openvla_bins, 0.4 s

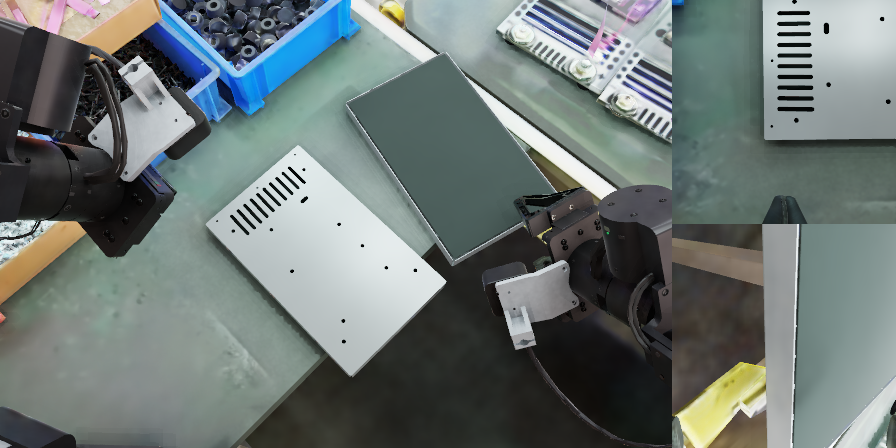R 214 13 699, -31 -32 90, -39 -82 -42, 78. L -158 -29 593, 35 1 94, 68 68 -27, 0. Camera 697, -6 -38 -92

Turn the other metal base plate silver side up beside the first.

128 128 128 128 128 127 203 105 146 110 125 130 124 0
